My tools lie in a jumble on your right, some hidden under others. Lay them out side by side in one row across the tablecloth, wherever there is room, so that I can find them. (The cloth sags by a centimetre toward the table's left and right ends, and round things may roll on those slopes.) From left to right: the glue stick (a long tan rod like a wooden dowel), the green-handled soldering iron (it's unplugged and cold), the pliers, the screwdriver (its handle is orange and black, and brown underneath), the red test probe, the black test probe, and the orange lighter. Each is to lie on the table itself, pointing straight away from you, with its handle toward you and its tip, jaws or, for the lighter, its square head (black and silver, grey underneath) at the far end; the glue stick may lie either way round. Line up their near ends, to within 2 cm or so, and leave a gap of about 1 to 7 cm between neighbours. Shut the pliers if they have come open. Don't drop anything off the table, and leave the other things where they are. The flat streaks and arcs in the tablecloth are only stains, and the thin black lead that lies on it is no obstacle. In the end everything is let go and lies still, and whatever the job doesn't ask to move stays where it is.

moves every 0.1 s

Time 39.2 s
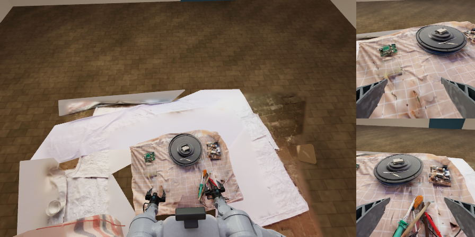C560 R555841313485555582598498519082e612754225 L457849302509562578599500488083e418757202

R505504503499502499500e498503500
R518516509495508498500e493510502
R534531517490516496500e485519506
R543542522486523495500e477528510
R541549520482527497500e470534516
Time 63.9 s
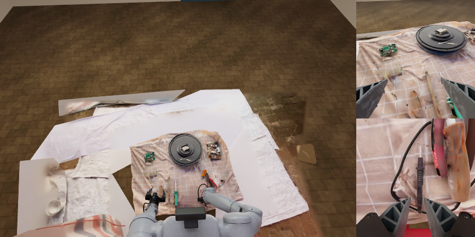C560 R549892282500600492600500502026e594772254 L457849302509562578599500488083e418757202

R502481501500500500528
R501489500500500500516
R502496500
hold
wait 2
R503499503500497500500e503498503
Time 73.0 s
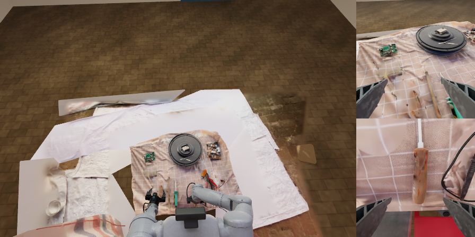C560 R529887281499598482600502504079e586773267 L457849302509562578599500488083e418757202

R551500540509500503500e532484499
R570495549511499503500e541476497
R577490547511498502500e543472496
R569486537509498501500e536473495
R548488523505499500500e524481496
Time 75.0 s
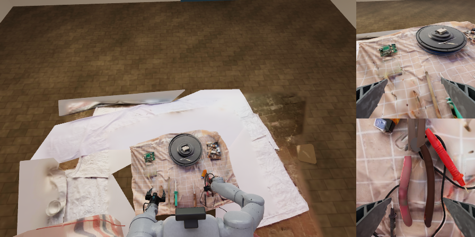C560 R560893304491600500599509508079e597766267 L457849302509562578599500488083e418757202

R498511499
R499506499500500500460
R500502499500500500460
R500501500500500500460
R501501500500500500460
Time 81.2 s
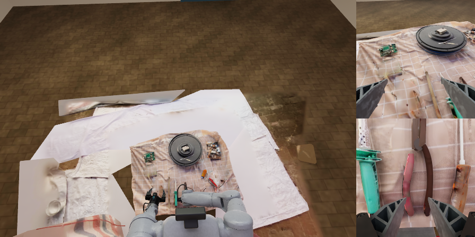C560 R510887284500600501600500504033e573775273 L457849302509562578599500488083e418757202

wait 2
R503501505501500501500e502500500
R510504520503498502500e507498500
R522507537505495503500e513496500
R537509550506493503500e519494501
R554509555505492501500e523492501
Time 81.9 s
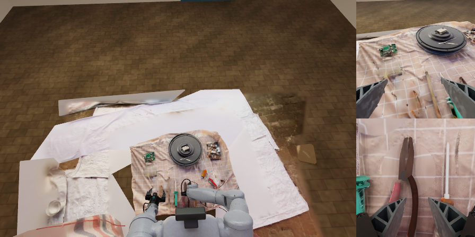C560 R518889300494600507599505514033e578773274 L457849302509562578599500488083e418757202

R569507553503491499500e526490500
R579503544500492498500e527488499
R587500533497494496500e527487499
R587497523495496495500e525487498
R579494514494497495500e521489498
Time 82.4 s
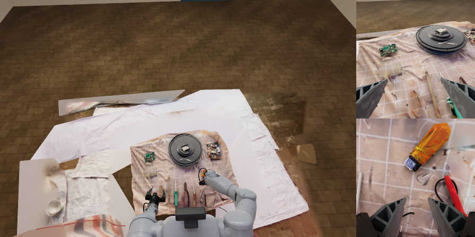C560 R552890318496600504596503527033e589768274 L457849302509562578599500488083e418757202

R563493506495499495500e516491498
R539494502497501497500e510494498
R515497500e504497499
R503500500
hold
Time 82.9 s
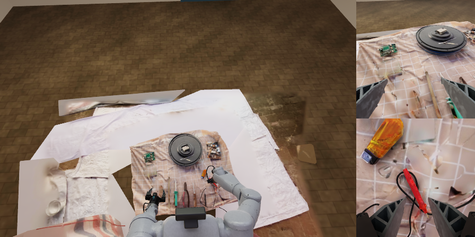C560 R570888320501600499596499528033e593766273 L457849302509562578599500488083e418757202

hold
R498501499
R498501499
R498500499
hold
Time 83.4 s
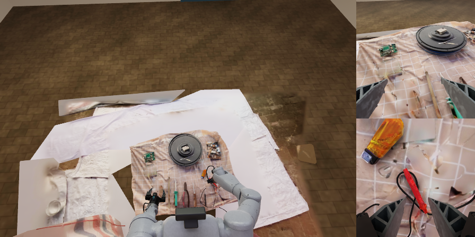C560 R569888320501600499596500528033e593766274 L457849302509562578599500488083e418757202

hold
hold
hold
R500500499500488500500
R500500499499476500500
R501499502500471500500
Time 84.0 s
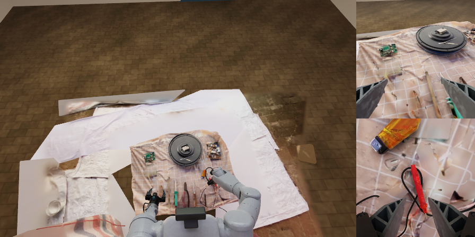C560 R569888319500600498587500549033e593765276 L457849302509562578599500488083e418757202

R503498505501471500500
R503504503500484500500
R503510503500496500500
R500514502
R498514500
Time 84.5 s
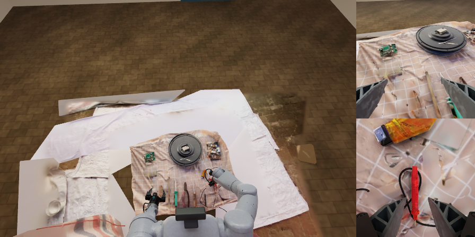C560 R570891320500600499576500565033e590764280 L457849302509562578599500488082e418757202

R498513498
R498511498
R498506499500500500468
R498502499500500500467
R499500499500500500482
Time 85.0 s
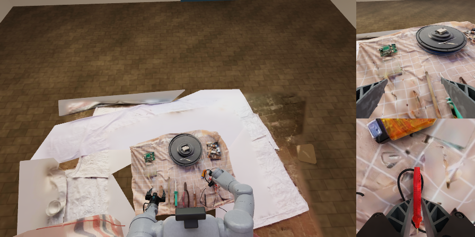C560 R570895320501600499576500565010e586766280 L457849302509562578599500488082e418757202

R499500499500500500491
R500500499500500500491
R501500500500500500491
R501493500
R500487500
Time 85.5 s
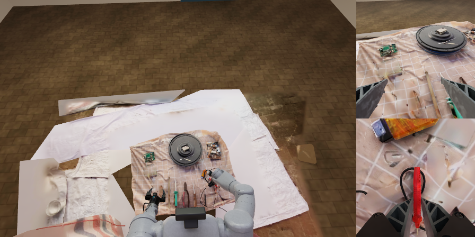C560 R569894319501600499576500565010e588765280 L457849302509562578599500488082e418757202

R501480502
R501477503
R501478504
R501481503
R501488503501477500491
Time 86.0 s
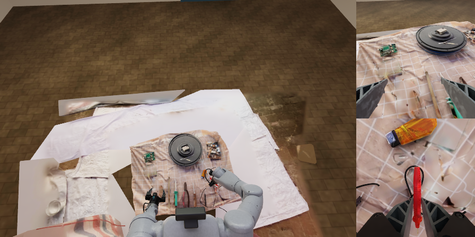C560 R569885319501600499572500570010e596760279 L457849302509562578599500488082e418757202

R501495503500453501491
R501498503499444500491
R502497506501444500491
R500497505500445500491
R500498503500445500491
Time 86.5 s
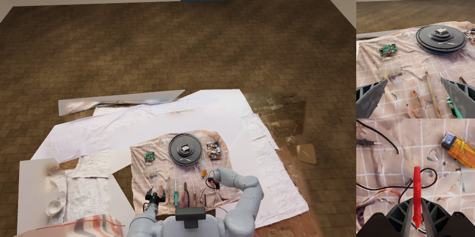C560 R570885319500600499492501600010e594753288 L457849302509562578599500488082e418757202

R498498505500444500491
R500498503500445500491
R499498504500468500491
R499498503500491500491
R498499502
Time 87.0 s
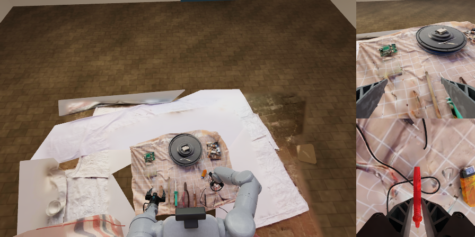C560 R570884319500600499430501572010e590750294 L457849302509562578599500488082e418757202

hold
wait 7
R492503493500495499491e495502502
R471511474499482497491e482506507
R446517450499466497491e466511512
R430517433499455500491e454513513
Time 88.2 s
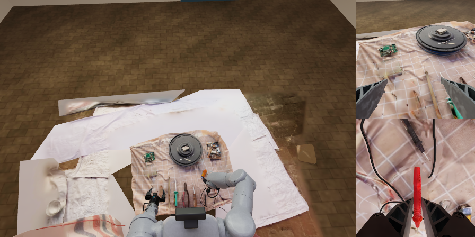C560 R557889307505600501411504545010e582752297 L457849302509562578599500488082e418757202

R432512427499452502491e451511512
R446505437500458503491e456509508
R465501456500473503491e470505504
R485500479500489502491e487502501
R497500494
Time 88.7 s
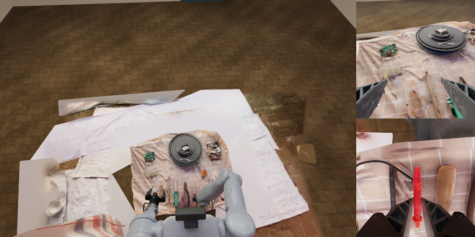C560 R539891286500600503400500496010e566755300 L457849302509562578599500488082e418757202

hold
hold
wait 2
R501504500
R500508500
R500509499
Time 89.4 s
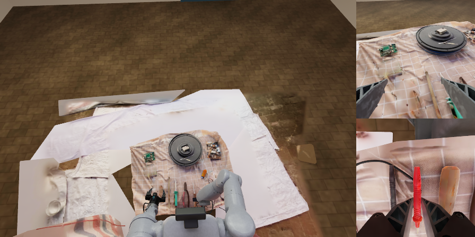C560 R540892286500600503400500496010e566756299 L457849302509562578599500488082e418757202

R499508498
R499506499
R499505499
R498503499499500500514
R498502499499500500512
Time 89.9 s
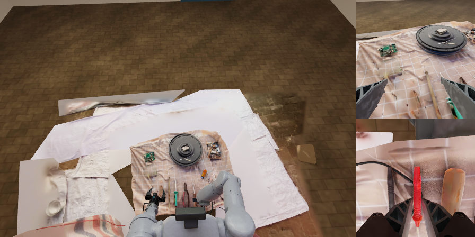C560 R540895285500600502400500496016e565758298 L457849302509562578599500488082e418757202

R498501500500501500509
hold
hold
hold
R499492500
R500485500
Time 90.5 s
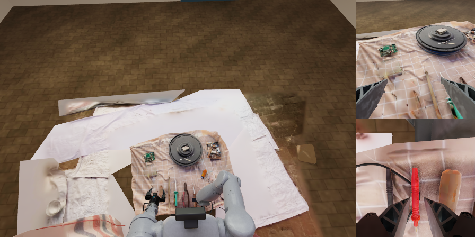C560 R539893285500600502400500497021e565757298 L457849302509562578599500488082e418757202

R501481502500500500530
R502480503501500500530
R502488503501500500517
R502496502
R503499502
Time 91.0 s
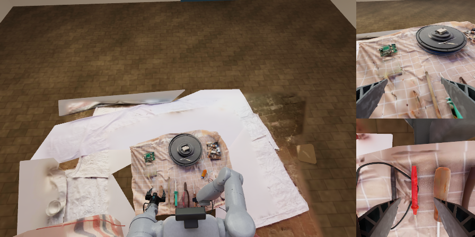C560 R539888285500600503400500497050e567753301 L457849302509562578599500488082e418757202

R502499501
R502500501
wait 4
R502501507500501499500e500500500
R506505524501505498500e499501500
R509509546503511496500e497502499
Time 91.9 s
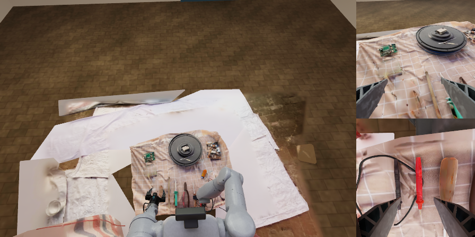C560 R541889291503600503400503502050e567753301 L457849302509562578599500488082e418757202

R512509565505515495500e495503499
R513506574505518496500e494504498
R515501577505520498500e495504498
R516496573506520500500e495504498
R515493564505519501500e495504498
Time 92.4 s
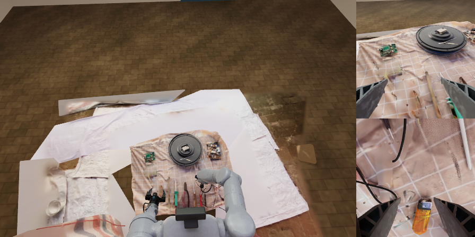C560 R549890327509599509406506535050e565754301 L457849302509562578599500488082e418757202

R510492549504515502500e495504498
R505494530503509501500e496503499
R500498510501503501500e498502499
R497501500
R497502498
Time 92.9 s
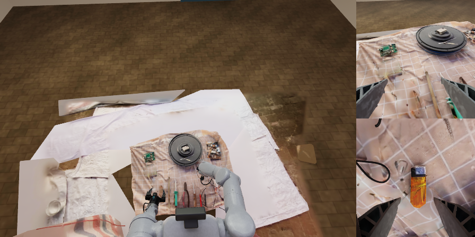C560 R551887338509599511411503545050e565755300 L457849302509562578599500488082e418757202

R497501498
R497501498
R497501499
R498500500
hold
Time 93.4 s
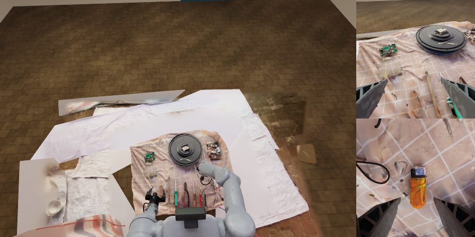C560 R551888338509599511411503545050e564755300 L457849302509562578599500488082e418757202

hold
hold
hold
R500506500
R500511501
R500515499
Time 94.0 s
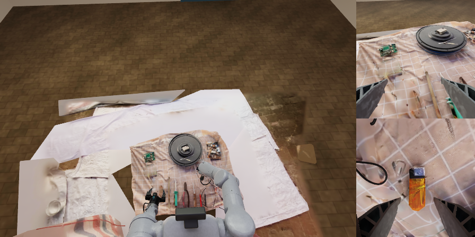C560 R551890338508599511411502545050e562758298 L457849302509562578599500488082e418757202

R500516499
R500514499
R500511498
R500507498500500500460
R500503498500500500460
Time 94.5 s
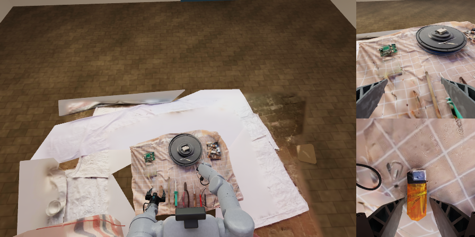C560 R551895339508599511411502545037e556766291 L457849302509562578599500488082e418757202

R500501499500500500464
R500500499499500500474
R501500499499500500474
R501501499500500499474
R501494499
